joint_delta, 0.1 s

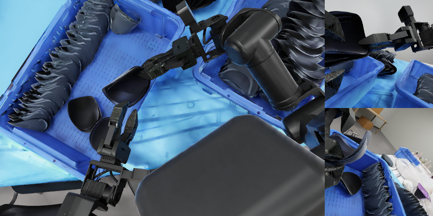R joints -3 -19 2 -118 -24 67 58, 379 -38 292, 18 92 -34, 71 -36 -61, 10. L joints 15 61 -44 -134 -44 13 8, 312 37 281, 67 -70 -24, -41 -7 -91, 55. Camera 156 21 996, 14 -8 -99, -51 -86 0

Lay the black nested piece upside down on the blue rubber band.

R528443490467481467488490 L506515505495505497501508
